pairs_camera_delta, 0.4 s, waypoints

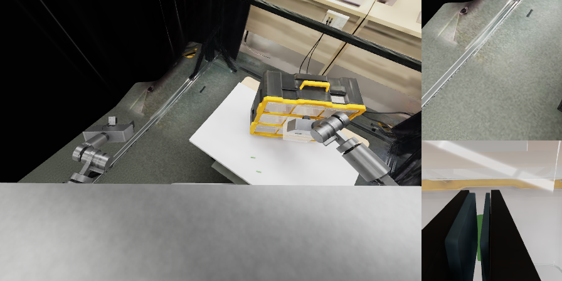R 399 -45 829, 4 6 100, 99 11 -4, 4. L -395 -71 815, 0 -39 92, 100 -2 -1, 82. Base. Camera 890, 0 -42 -91

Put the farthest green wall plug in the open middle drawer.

R: position x=+0 y=+0 z=+0 rotation rx=+0.3 ry=-0.4 rz=-0.4 grip=+10 | L: position x=+0 y=+0 z=-1 rotation rx=-0.1 ry=-0.1 rz=+0.1 | base forward=+0 left=+0 turn_left=+0.1
